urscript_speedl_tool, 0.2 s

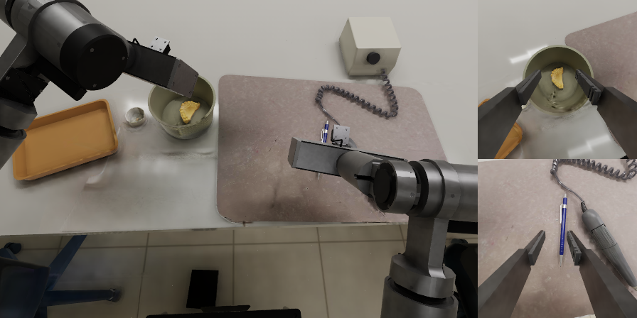R 184 498 246, 10 84 54, 98 0 -19, 32. L -123 425 361, 19 87 46, 92 1 -40, 49. Camera 555, 1 91 41, 100 -1 0

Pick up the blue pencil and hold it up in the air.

speedl(in_tool([-0.009, 0.038, -0.012, -0.14, 0.00, 0.22]), a=5) # right
rq_move(166) # right
speedl(in_tool([0.000, 0.000, 0.000, 0.00, 0.00, 0.00]), a=5) # left
rq_move(119) # left
